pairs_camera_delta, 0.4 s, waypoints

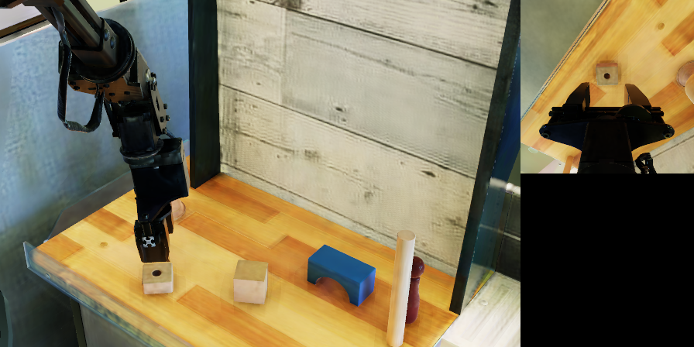R -96 60 728, 10 85 52, -4 -52 86, 43. Camera 508, 0 -84 -55

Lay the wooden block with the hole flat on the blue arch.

position x=-3 y=+16 z=+5 rotation rx=+1.3 ry=-5.9 rz=+3.1 grip=+1
